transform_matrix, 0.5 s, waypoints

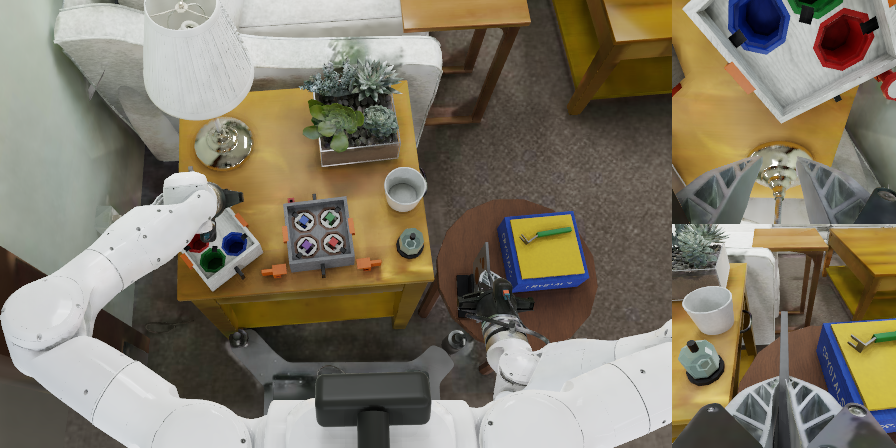R 330 -286 166, 82 -5 -57, -6 -100 0, 6. L 533 288 169, 42 3 -91, -8 100 0, 25. Camera -11 26 1423, 35 0 -94, -4 -100 -1
right matrix: 0.573 -0.060 0.818 0.330 -0.035 -0.998 -0.049 -0.286 0.819 0.000 -0.574 0.166; gripper: 0.006
left matrix: -0.904 -0.077 0.420 0.533 -0.072 0.997 0.029 0.288 -0.421 -0.004 -0.907 0.169; gripper: 0.025

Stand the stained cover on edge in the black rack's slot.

right matrix: 0.577 -0.059 0.815 0.327 -0.033 -0.998 -0.049 -0.287 0.816 0.001 -0.577 0.153; gripper: 0.000
left matrix: -0.905 -0.078 0.419 0.533 -0.072 0.997 0.030 0.288 -0.420 -0.003 -0.907 0.169; gripper: 0.026
